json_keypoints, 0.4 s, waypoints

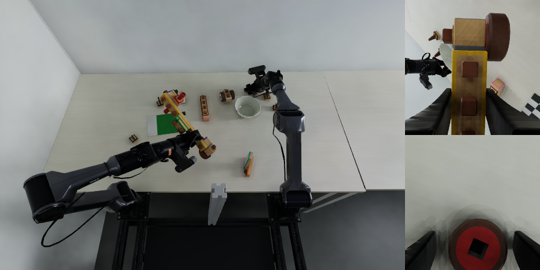R 626 -251 18, 47 16 -87, 32 -95 -1, 73. L 199 52 222, 53 -60 -59, -12 64 -76, 31. Camera -170 16 934, 48 1 -88, 2 -100 0
{"right": {"points": [569.8, -270.9, 121.9, 611.5, -207.1, 18.1, 641.2, -295.5, 17.6]}, "left": {"points": [135.3, 123.8, 293.7, 196.3, 67.9, 203.1, 202.2, 35.1, 241.7]}}

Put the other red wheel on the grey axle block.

{"right": {"points": [570.3, -271.4, 122.2, 617.9, -226.8, 18.2, 634.5, -276.0, 17.6]}, "left": {"points": [135.3, 123.9, 293.4, 198.1, 58.0, 214.6, 200.4, 45.1, 229.7]}}
